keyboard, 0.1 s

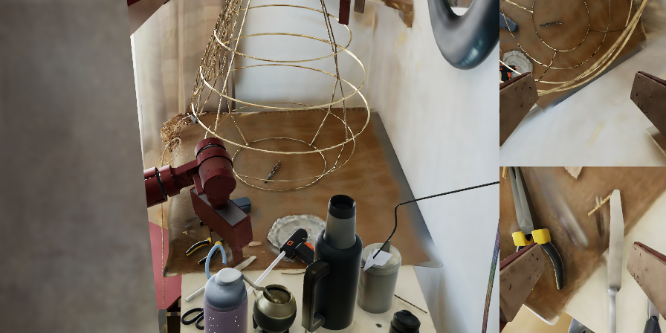R -49 1037 1206, 8 98 19, 64 10 -76, 65. L 232 680 1605, -2 100 -1, 52 2 86, 74. Camera 1084, 0 57 82, 100 0 0

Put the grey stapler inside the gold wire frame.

R> a2 r2 w21 e2 j1
